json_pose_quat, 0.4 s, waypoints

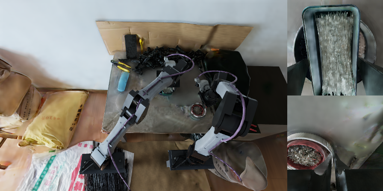R 284 -360 16, 15 6 -99, 33 -94 -1, 5. L 431 -137 41, 52 3 -86, -1 -100 -4, 86. Camera -45 19 857, 45 -1 -89, -4 -100 0
{"right": {"position": [0.284, -0.360, 0.016], "rotation": [0.019, -0.982, -0.168, -0.079], "gripper": 0.005}, "left": {"position": [0.431, -0.137, 0.041], "rotation": [0.019, -0.963, 0.008, -0.267], "gripper": 0.086}}

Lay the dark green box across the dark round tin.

{"right": {"position": [0.284, -0.360, 0.024], "rotation": [0.018, -0.982, -0.171, -0.077], "gripper": 0.000}, "left": {"position": [0.437, -0.140, 0.058], "rotation": [0.011, -0.959, 0.005, -0.282], "gripper": 0.087}}
